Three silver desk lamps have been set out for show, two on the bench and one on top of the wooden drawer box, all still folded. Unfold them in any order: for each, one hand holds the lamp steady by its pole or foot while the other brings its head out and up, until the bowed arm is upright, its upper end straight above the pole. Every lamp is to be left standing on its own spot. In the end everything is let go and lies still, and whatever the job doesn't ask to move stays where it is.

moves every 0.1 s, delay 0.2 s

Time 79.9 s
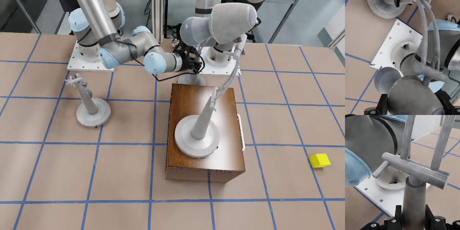C560 R543664418565550557566500425031 L571610419515586548443467576067

L484488499499498491490
L483487499499498490490
L481486498499498489490
L485489499499498491490
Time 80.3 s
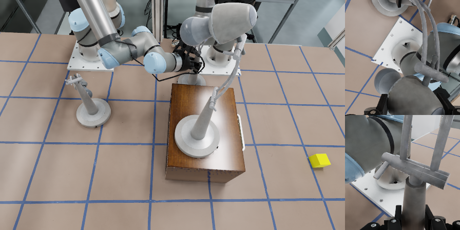C560 R543664418565550557566500425031 L568607418520586547440473575067

L484489499499499491490
L483490499499499491490
L482489498499499490490
L480489498498498489490
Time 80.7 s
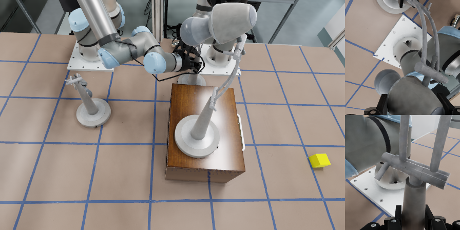C560 R543664418565550557566500425031 L564605418526584547437479574067

L484491498499499491490
L484492498499499491490
L485493499499499492490
L485493499499499492490
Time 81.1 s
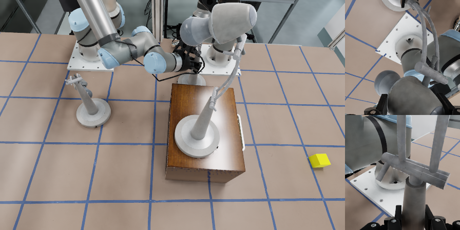C560 R543664418565550557566500425031 L559602418533583546434485574067

L485493499499499492490
L485494499499499492490
L486494499499499493490
L488495499499499494490
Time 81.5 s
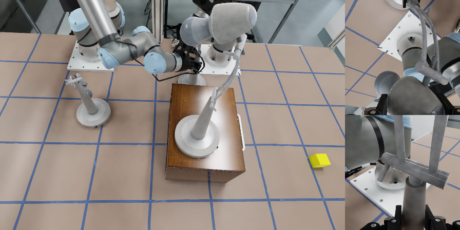C560 R543664418565550557566500425031 L556601417538581545433490574067

L490496499499499495490
L491496499499500495490
L491497499499500496490
L492497499499500496490
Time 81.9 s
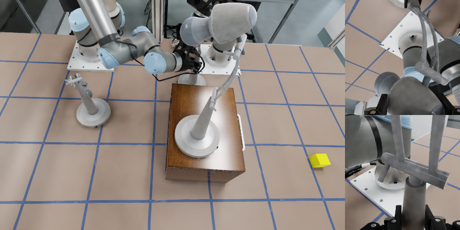C560 R543664418565550557566500425031 L553600417542579544432495573067

L492497499500500496490
L493498499500500496490
L494498499500500497490
L494498499500500497490
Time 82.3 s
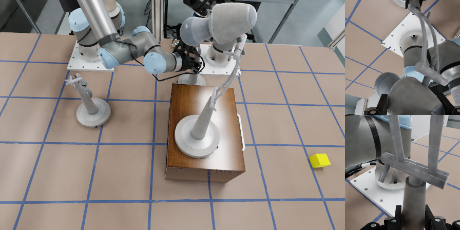C560 R543664418565550557566500425031 L551599417544578544432498573067

L495498499
L495498499500500498490
L495498499500500498490
L495498499
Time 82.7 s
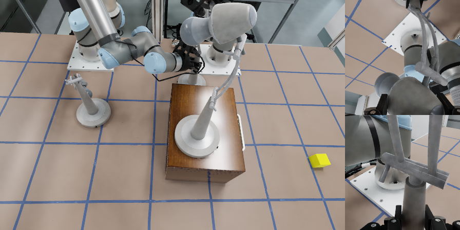C560 R543664418565550557566500425031 L550599417546577544432499573067

L495498499500500498490
L496498499
L496498500499500498490
L496498500499500498490
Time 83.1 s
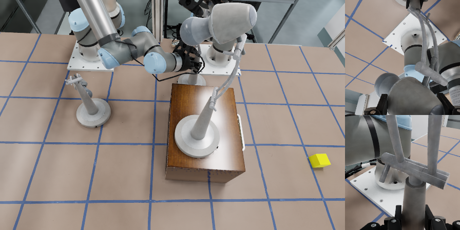C560 R543664418565550557566500425031 L549599417547577544432501573067

L496498500499500497490
L496498499
L496498499
L498499499
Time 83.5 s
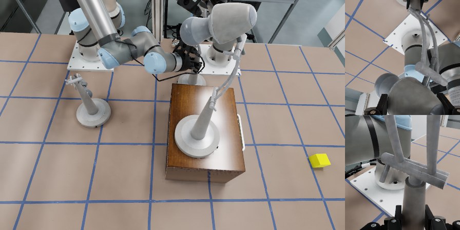C560 R543664418565550557566500425031 L548599417548576543432502573067

L499499499
hold
hold
hold
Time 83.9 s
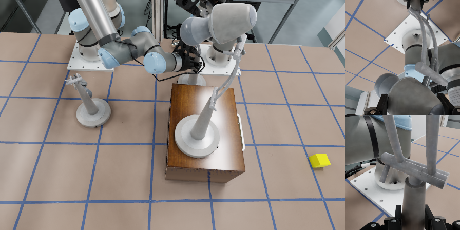C560 R543664418565550557566500425031 L547598416549576543432503573067

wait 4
R499501500500500500522 L500499500500500500521
R499501500500500500522 L500499500500500500521
R499502500500500500522 L500500500500500500521
R499502500500500500522 L500500500500500500521
R499502500500500500521 L500500501500500500521
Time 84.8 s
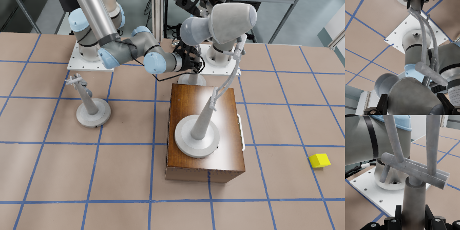C560 R543664418565550557566500425031 L547598416549576543432503573067

R500501500500500500507 L499501501500499500508
hold
hold
hold
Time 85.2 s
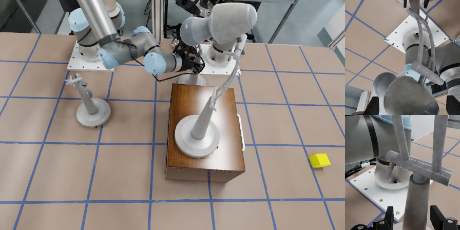C560 R543664418565550557566500425053 L547598416550576543432504573087

hold
hold
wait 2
R495498497499500500536 L496500497501502504500
R491496493498499499536 L491501494502504507500
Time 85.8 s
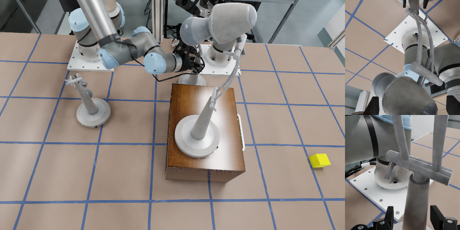C560 R543664418565550557566500425053 L547598417549575543431503572087

R486495489497499499536 L486501491503506511500
R484494487496499498536 L483500489504506513500
R482493486495499498528 L481501489505506514500
R480493487495498498514 L479501490505505515500
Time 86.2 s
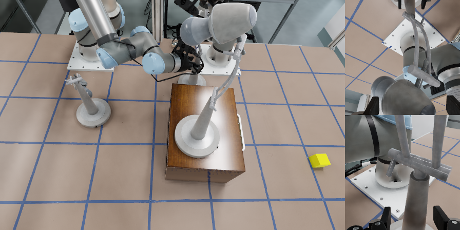C560 R541664416565550557567499425074 L545599416546578543434498575087

R479493487495498498500 L478502491505504515500
R479494488495498498500 L478502491505504515500
R483495490496498498500 L483502493504503512500
R483495491496498498500 L482502494504502512500
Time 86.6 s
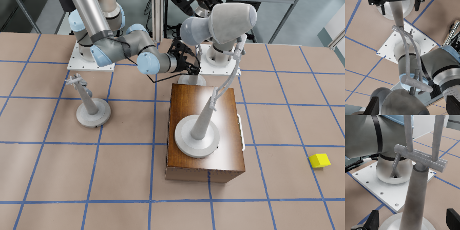C560 R536662413565552556567495426088 L540599413538581545438487577087

R482495492496498498500 L481503495505502512500
R480495492496498498500 L479503495506501513500
R478494492495498498500 L478504495506501514500
R482495493496498498500 L482503495505501511500
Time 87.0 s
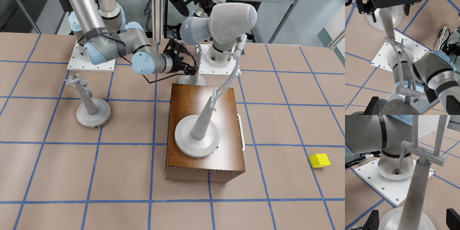C560 R532661411565552555569491428088 L535600412531582548441477577087

R481495494496498499500 L481503496505500512500
R481495494497498499500 L481503496505500512500
R479495494497498499500 L479504496506499513500
R478495494497498499500 L477504496507499514500
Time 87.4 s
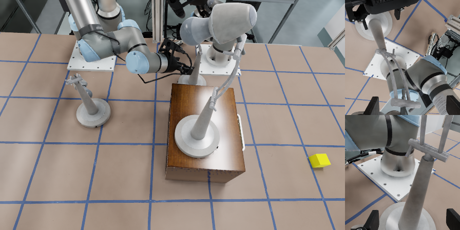C560 R527660410565553555570488429088 L531601412522583552444468576087

R482496495497498499500 L482503496505499511500
R481496495498498499500 L481503497506499511500
R481496496 L481504497506499512500
R479496495498498499500 L479504497507498513500
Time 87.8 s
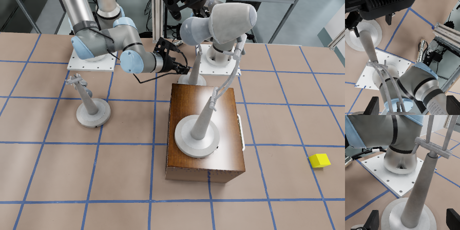C560 R523659408564554554571486431088 L526602411513582556447458574087

R477496495 L477504497507498514500
R482496496 L482503498506499511500
R481496497 L482503498506498511500
R481496497 L481504499507498511500
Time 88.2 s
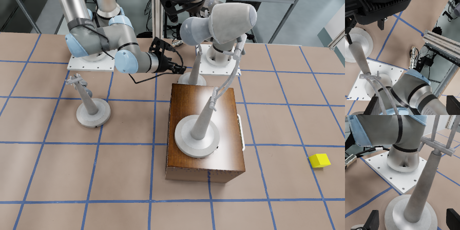C560 R518658407564554555571484432088 L521603410504580560451449571087

R479496497 L479504498507497512500
R477496496499499500500 L478504498508497513500
R476496496 L477504498508497513500
R476495496 L477504498509497514500
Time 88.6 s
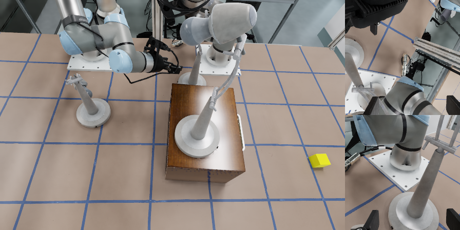C560 R513657406564554555572484432088 L516604410495576565455441567087

R475495497 L476504498509496514500
R476495497 L477504498509496514500
R476496497 L477504498509495514500
R476496497 L477504498509495514500
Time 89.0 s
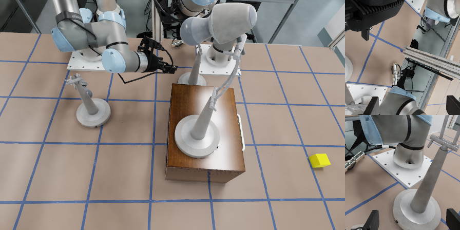C560 R508656405564554555572484433088 L510605410485570570460431561087

R475496497 L476504498509495514500
R476496497 L477504498509495513500
R475496498501501500500 L477503497509495513500
R475496498 L477503497509494513500
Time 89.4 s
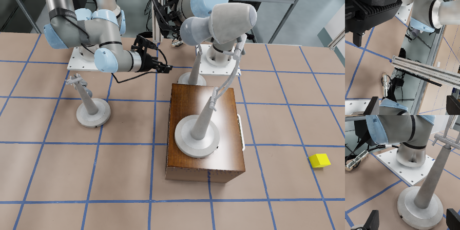C560 R502655405564554555572484433088 L505606409474562574467423554087

R475496498 L477503497509494513500
R476496498 L477503497509494513500
R476495498 L477503496509493513500
R476495498501501500500 L477503496509493512500
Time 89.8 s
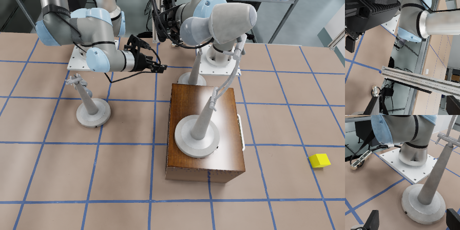C560 R496655404564554555572484432088 L499606409465553577473416546087

R476495498 L477503496510493512500
R476496498 L477503496510493512500
R476496498 L477503496510492512500
R476496498501501501500 L477502496510491511500
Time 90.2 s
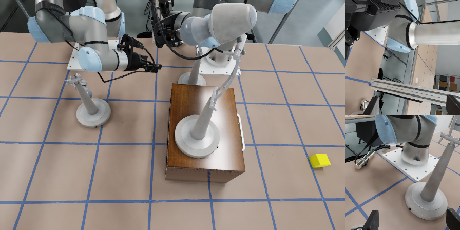C560 R490654403564554555571485431088 L493607408455543578480410538087

R475496498 L477502495509491511500
R475495498 L478502495509491511500
R475495499500502500500 L478502495509491510500
R475495499 L478503495509490510500
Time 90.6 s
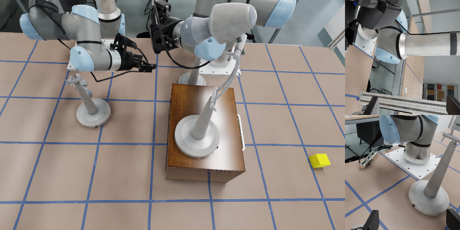C560 R485653403564554555571486431088 L488608407446532578486405530087

R475496499 L478503495510490509500
R475496499500501500500 L478503495510490509500
R481497499 L483502496508492507500
R481496499 L483502495507492506500
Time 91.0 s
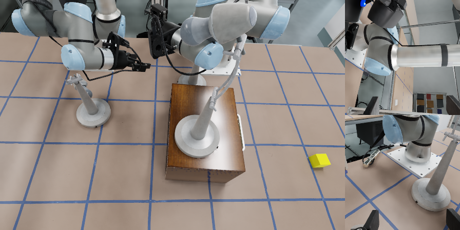C560 R479652402565553554570485430088 L482608406438522575492403521087

R480496499501501500500 L482503495507491506500
R478496499 L481503495508490506500
R477496499 L479504494508489507500
R480496499500501500500 L482503495507491505500
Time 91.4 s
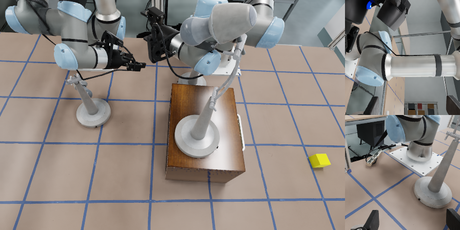C560 R474651402566553554569486429088 L478609405431513571496401515087

R480496499 L482503495507491505500
R481496499500502500500 L483503495506491504500
R481496499 L483504495506491503500
R481497499 L484504495506491503500
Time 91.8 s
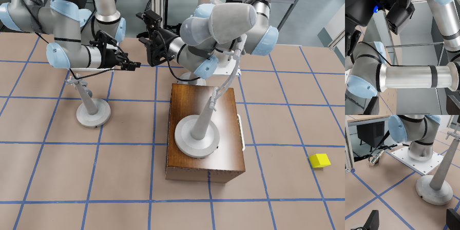C560 R469650402566553553569486429088 L474609404425506566499400508087

R482497500 L484504496506492503500
R483497500 L486504496506492503500
R487498500 L489503497504494502500
R488498500500501500500 L490503497504494501500
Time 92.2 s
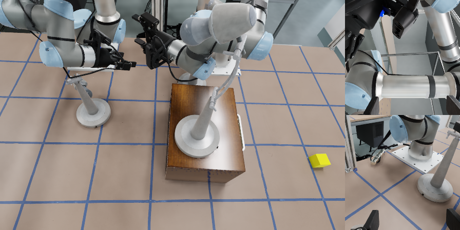C560 R465649402567553552568486428088 L470610402420501561502400503087

R489498500 L491502497503495501500
R489498500 L491502497503495500500
R490498500 L491502497503495500500
R490499500 L492502497502495500500
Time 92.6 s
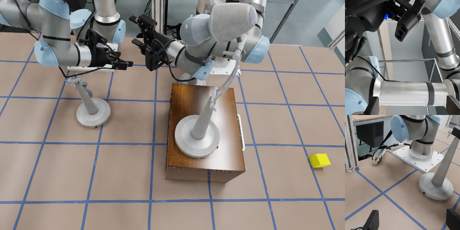C560 R462649401567553552567486427088 L467611402418498557503400500087

R491499500 L493502498502496500500
R492499500500501500500 L493502498502496500500
R493499500 L494502499502497500500
R493499500 L494501499501497500500
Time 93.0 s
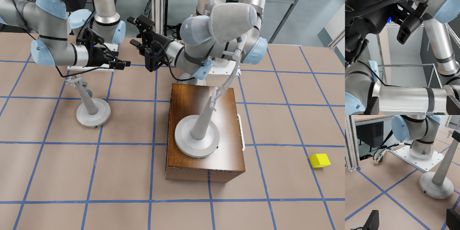C560 R460649401567553552567486427088 L466611401415497553502400499087

R494499500 L495501499501497500500
R494499500 L495501499
R495499500 L496501499501498500500
R495499500 L496501499501498501500
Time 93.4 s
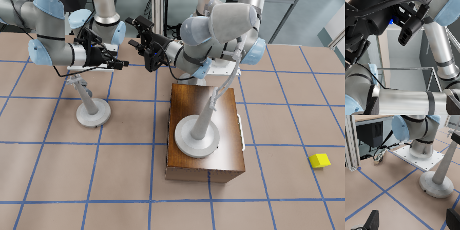C560 R458649401568553551566486426088 L464612401414497551502400498087

R495499500 L496501499
R496499500 L496501499501498500500
R496498500 L496501499501498500500
R496498500 L497501499
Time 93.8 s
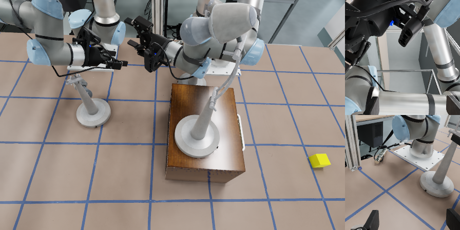C560 R457649401568553551566486426088 L463612400413496549503400497087

R495498500499501500500 L497501499501498500500
R495498500 L497501499501498500500
R495499500 L496501499
R496499500 L497501499501498500500
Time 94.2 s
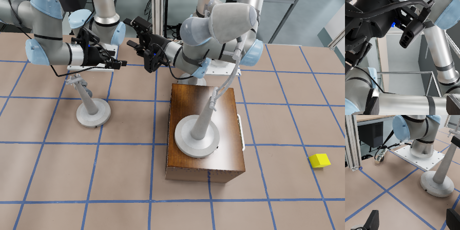C560 R456648401568553551566486426088 L463612400412496548503400496087

R497500500 L498501499
L499500500
hold
hold
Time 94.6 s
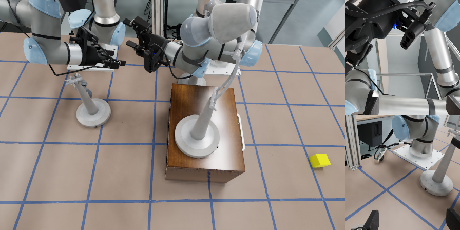C560 R456648401568553550566486426088 L462613400412495547503400496087

hold
hold
R494499500 L495502498501497500500
R488498500500501500500 L490504496502494499500
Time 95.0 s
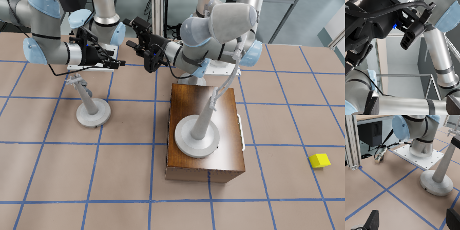C560 R455648401568553550566486426088 L462613400411495546503400495087

R483498499 L486506495502492498500
R479497499500502499500 L483508493503490497500
R477497499 L482509493503489497500
R482498499 L485506494502491497500
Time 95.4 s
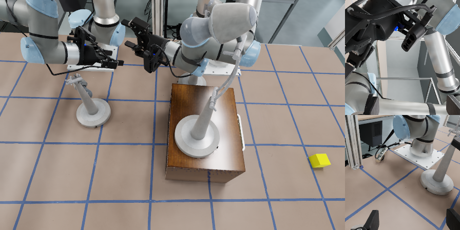C560 R452648401569553550565486425088 L459614399409495542502400494087

R481498499500502499500 L485507495501491496500
R481498498499503499500 L485509494500490495500
R479498498499503499500 L484510494499490495500
R477498498499503499500 L483510493498489494500
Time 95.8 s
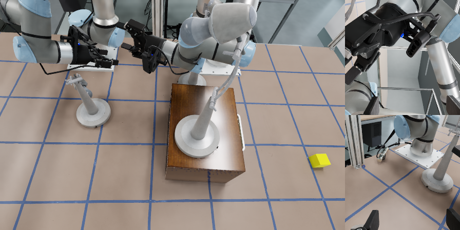C560 R448647401570552549564485424088 L456615397406497534500400492087

R476498499499503498500 L483510493498489494500
R476498499499503498500 L483512493497489492500
R476499499499503498500 L483513492495489491500
R476499499498502498500 L483514492494490491500
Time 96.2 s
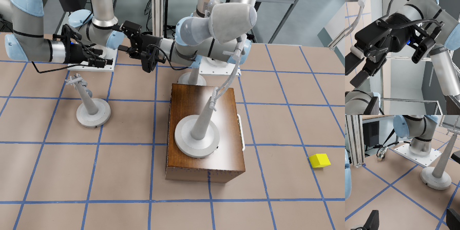C560 R442647401572552547562484423088 L451618396403502525496400493087

R476499499498502498500 L484514492493490490500
R480499499498502498500 L487511493494492492500
R480499499498502498500 L487511493493492491500
R480499499498503497500 L487511493492492491500
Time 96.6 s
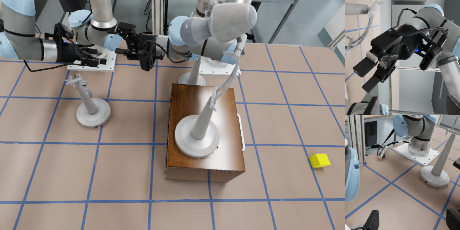C560 R436647400573551544560482422088 L447621394402511516489401497087

R478499499498503497500 L487512493490492490500
R479500499498503497500 L488511493490492491500
R478500499498503497500 L488512493489493490500
R478500499497503497500 L488512493488493489500
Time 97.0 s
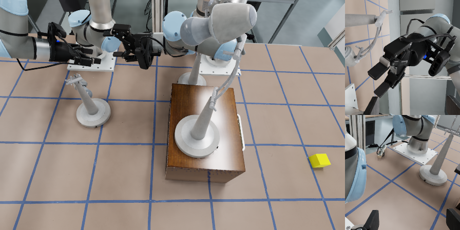C560 R431646400576550542558479421088 L444624393402519509481402503087

R477500499497503497500 L488513492487493489500
R481500499498503498500 L490510493488494490500
R481500499498503498500 L490511493487494490500
R480500499498503498500 L491511493486495489500
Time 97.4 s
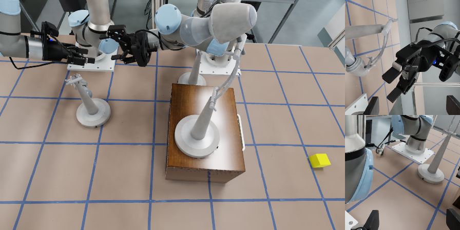C560 R426646400578550539555476420088 L442628391404528501472405511087

R478501499498504498500 L490512493485495488500
R483501499498503498500 L493509495488496491500
R482501499498504498500 L492510494487496490500
R481501499498504498500 L492511494486496490500
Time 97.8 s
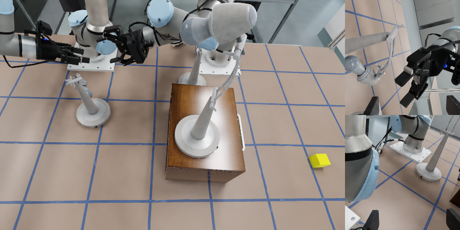C560 R421646400580549536553474419088 L439631390407537493463409520087

R480501499498505498500 L492512493485496489500
R478502498498505498500 L492514493483496488500
R477502498498506499500 L492515492482496487500
R478502498499506499500 L492515493483496488500
